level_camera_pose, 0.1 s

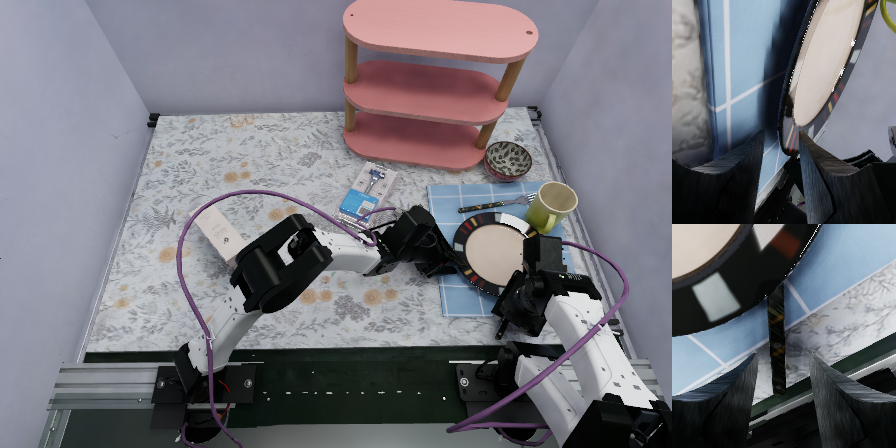R 354 830 251, 18 96 22, 81 -2 -58, 41. L 258 825 380, 81 54 23, 52 -84 15, 27. Camera 852, -2 86 51, 100 2 0
R589707313518596522581498442041 L565706345581554523552416515027

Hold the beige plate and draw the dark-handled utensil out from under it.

R588709313517596522581499442042 L566708345579557524554418517026
